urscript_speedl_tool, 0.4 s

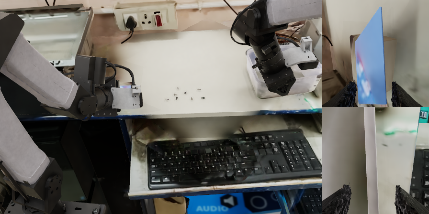R 284 508 616, 44 89 14, 7 12 -99, 47. L -173 511 630, 13 58 80, -4 81 -58, 38. Camera 556, -6 67 74, 100 8 0

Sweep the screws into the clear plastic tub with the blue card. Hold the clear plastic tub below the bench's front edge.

speedl(in_tool([0.002, 0.001, 0.001, -0.01, 0.00, 0.00]), a=5) # right
rq_move(197) # right
speedl(in_tool([0.002, -0.003, -0.002, 0.01, -0.01, -0.01]), a=5) # left
rq_move(189) # left
